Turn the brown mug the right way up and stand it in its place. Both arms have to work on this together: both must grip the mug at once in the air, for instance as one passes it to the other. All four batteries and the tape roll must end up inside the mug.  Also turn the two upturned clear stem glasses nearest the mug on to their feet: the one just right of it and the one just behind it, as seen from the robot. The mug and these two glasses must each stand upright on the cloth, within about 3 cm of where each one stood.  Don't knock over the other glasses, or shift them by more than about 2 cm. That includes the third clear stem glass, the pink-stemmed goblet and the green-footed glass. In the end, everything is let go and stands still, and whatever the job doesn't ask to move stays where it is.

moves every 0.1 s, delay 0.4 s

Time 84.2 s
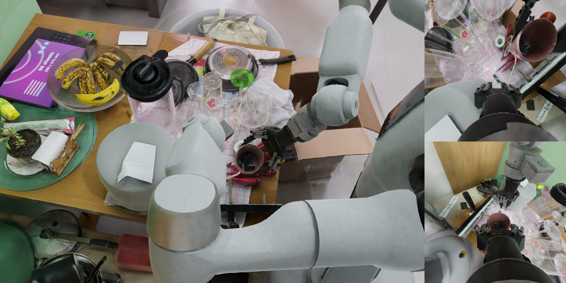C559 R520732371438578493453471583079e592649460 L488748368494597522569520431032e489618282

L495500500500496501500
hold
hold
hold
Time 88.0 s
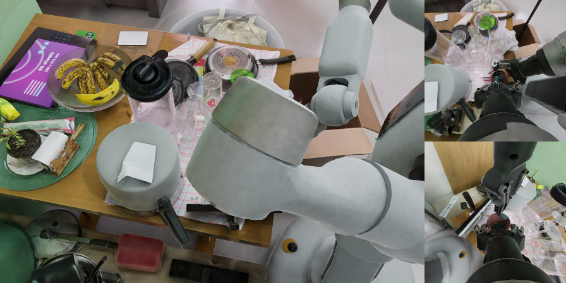C559 R520732371438578493453471583079e592649460 L520719366499595530599506486013e507576289

L501509505
L501509503
L500507503
L501506503
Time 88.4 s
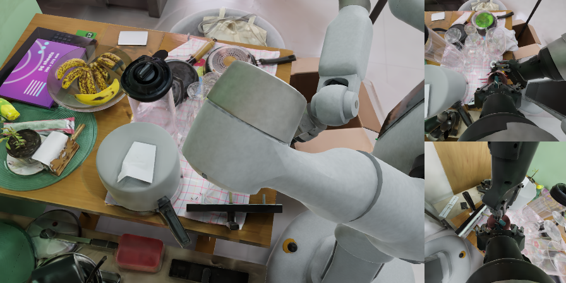C559 R520732371438578493453471583079e592649460 L523724369499595530599505486013e505578296

L501505503
L501505503
L500505503
L500505503
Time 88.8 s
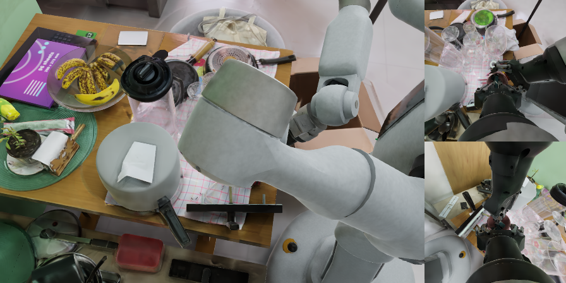C559 R520732371438578493453471583079e592649460 L523727370499595531599505486013e504580299

L500503502
L501501502
hold
hold
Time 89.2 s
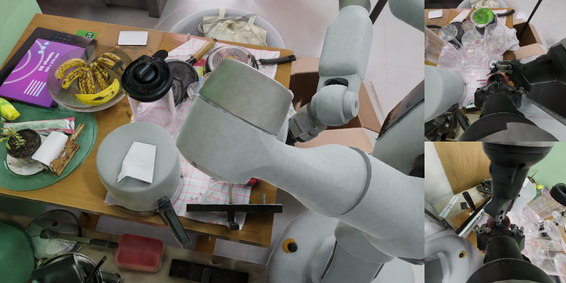C559 R520732371438578493453471583079e592649460 L523729371499595530599505486013e503582301

hold
hold
L500500501501500500514
L500500500501500500508
L500500499500500500505
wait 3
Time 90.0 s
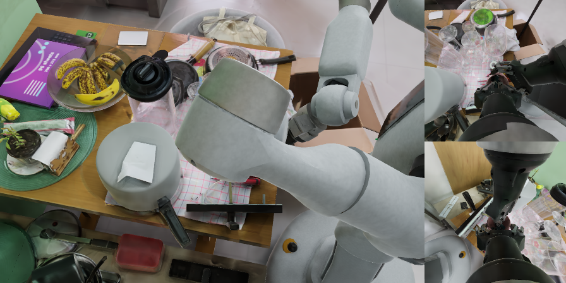C559 R520732371438578493453471583079e592649460 L523730372499595531599505486017e503582302

L500487494
L500473489
R497500503499503500490e489484498 L493466490501499500511
R494501505498506501490e487482496 L488468491502498500511
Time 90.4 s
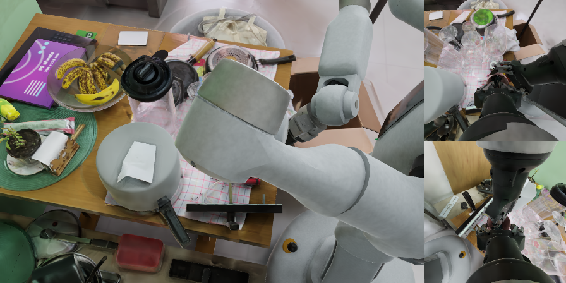C559 R520732371438578493453471583079e591648459 L523730372499595531599505486020e503582300

R491499507499506503490 L485470492503497500508
R491502508498508502490 L477481496504496500526
R491503508496510502490e498504498 L467490500505495500524e504498479
R489502508496510503490e498506498 L462493502506494499516e501502481
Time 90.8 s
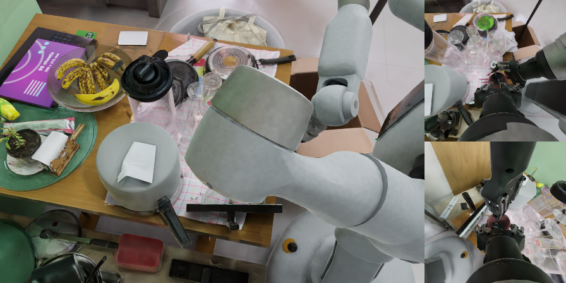C559 R519732371438578493456472585079e590647459 L522720368499595532599505487026e507576292

R494502506498506501490 L474494502504496500500
R493503506497507501490 L475503502504496500508
R489501507496510503490 L471509503505495500508
R488503510496511503490 L463513500505493499505
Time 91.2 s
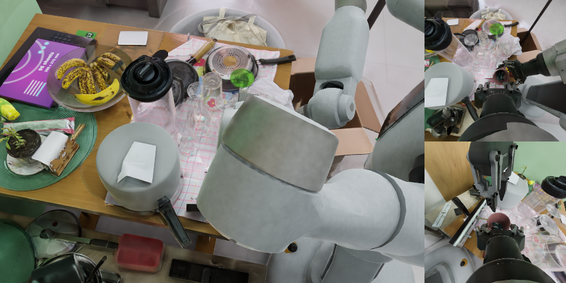C559 R515733374434575498468474591079e588647458 L512713366499593537600504493052e509573281

R494502504497506501490 L477507501504496500500
R491502507496509502490 L477510501504496500500
R485502512494515504490 L474514503505496499500
R490503508497510502490 L479511499502496500500
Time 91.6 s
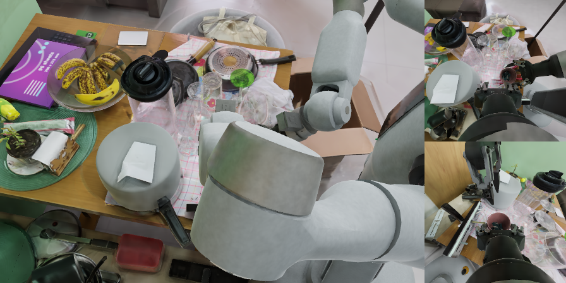C559 R512733377432573503480478595079e588650457 L501715367496590543600504500060e507577276

R490503507497510502490 L491503500
R485503510494515503490 L499499502
R482504514493517504490
R482504514493517504490
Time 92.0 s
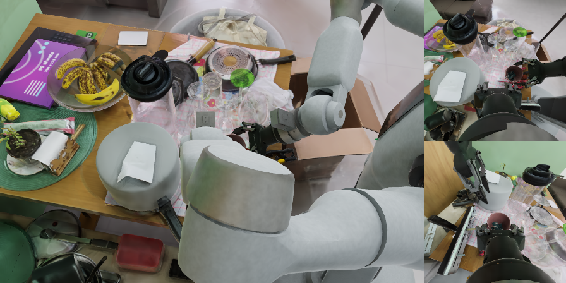C559 R508734381430571508494483598079e588654456 L492719367495588548600503505061e504582274

R483505514494517504490
R482505513494517504490
R487513509495512503490
R491519505497507502490
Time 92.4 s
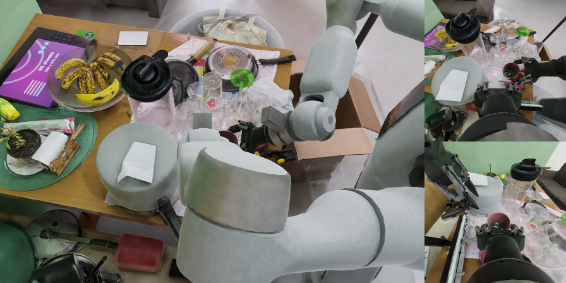C559 R502735386430569518517491598079e587661453 L490720367494588548600504507061e503583275

R496519504498505500490
R498515501
R499512500e504510496
R499511499e504509497
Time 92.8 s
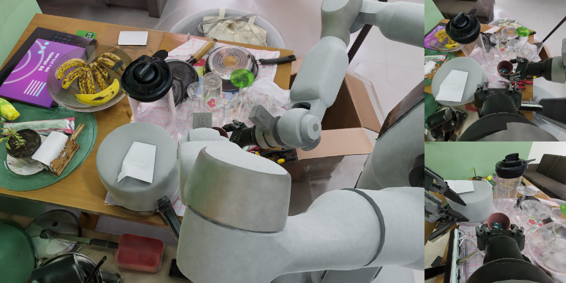C559 R496739391431567527536500593079e586667449 L490720367494588548600504507061e504583275

R500508499
R499505500
R500505499
R500506499
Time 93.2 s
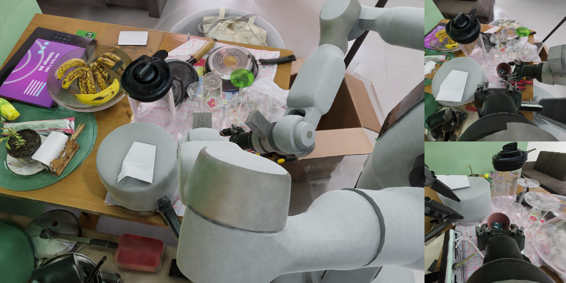C559 R495745391432568528539501592079e587671447 L490720367494588548600504507061e504583275

R500506499
R500506499
R500505499
R499503499
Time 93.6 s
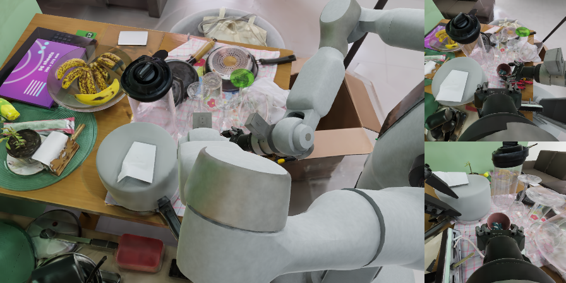C559 R495747392432568528540501592079e587673446 L490720367494588548600504507061e504583275

hold
hold
hold
hold
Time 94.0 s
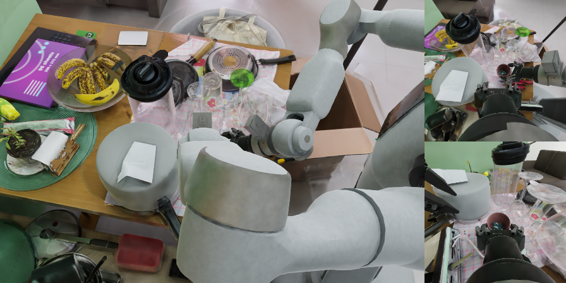C559 R495749392432568529540501592079e588673446 L490720367494588548600504507061e504583275

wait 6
R501501499500500500514
R501501499500500500510
R501500500500500500507
R500499502
hold
